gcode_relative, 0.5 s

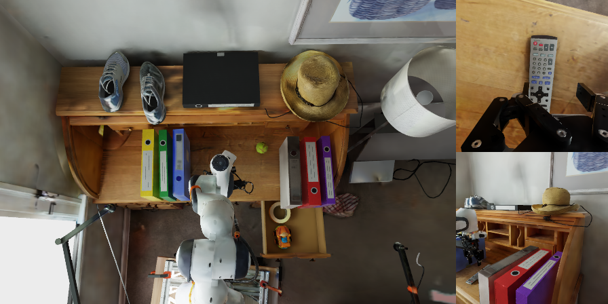R 524 19 268, 4 1 -100, -31 95 -1, 70. Camera 261 -41 1794, 24 3 -97, 10 -99 0

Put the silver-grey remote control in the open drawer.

G91 G1 X2.3 Y-1.1 Z-5.0 A-0.1 B0.1 C0.0 S70.4
